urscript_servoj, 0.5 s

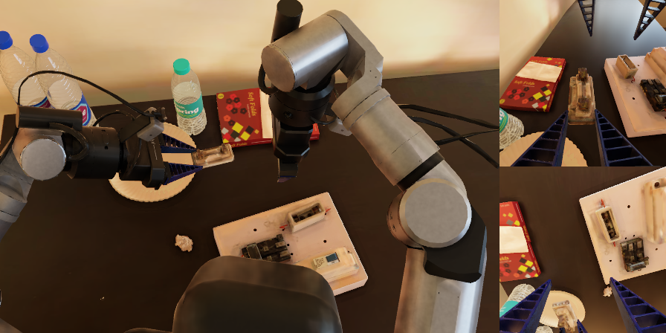R joints -120 -34 77 -50 -113 99 38, 442 -22 175, 0 3 -100, -98 -17 0, 79. L joints -32 64 -6 -104 110 61 133, 443 135 136, 34 -84 -43, -92 -38 0, 36. Camera -41 -34 994, 49 7 -87, 14 -99 0
servoj([-2.1004, -0.5906, 1.3428, -0.8704, -1.9751, 1.7209, 0.6593]) # right
rq_move(59) # right
servoj([-0.5657, 1.1218, -0.0987, -1.8104, 1.9195, 1.0696, 2.3141]) # left
rq_move(165) # left

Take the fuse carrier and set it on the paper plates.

rq_move(58) # right
servoj([-0.3079, 1.1503, 0.0320, -1.8551, 1.8394, 0.9274, 2.2900]) # left
rq_move(255) # left
